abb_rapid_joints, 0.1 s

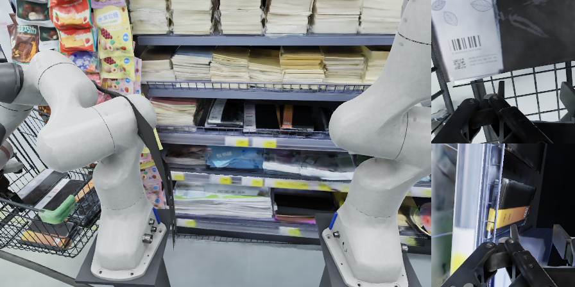R joints -14 -2 -9 -168 141 131 -81, 417 -383 110, 86 15 -48, 47 8 88, 44. L joints 47 74 28 -80 -48 133 -61, 231 895 -184, 3 -17 -99, -41 -90 14, 64. Camera -525 -3 700, 80 9 -59, 8 -100 -5
T_ROB_R: MoveAbsJ [-14.3,-2.2,-9.3,-168.1,141.0,131.1,-81.4], vmax, fine, tool0;
T_ROB_R: g_MoveTo 44.1;
T_ROB_L: MoveAbsJ [46.6,74.0,27.9,-79.6,-48.4,133.1,-61.1], vmax, fine, tool0;
T_ROB_L: g_MoveTo 64.4;

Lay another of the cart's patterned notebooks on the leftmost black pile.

T_ROB_R: g_MoveTo 44.4;
T_ROB_L: MoveAbsJ [47.5,75.0,27.1,-78.1,-48.7,134.2,-60.9], vmax, fine, tool0;
T_ROB_L: g_MoveTo 64.2;
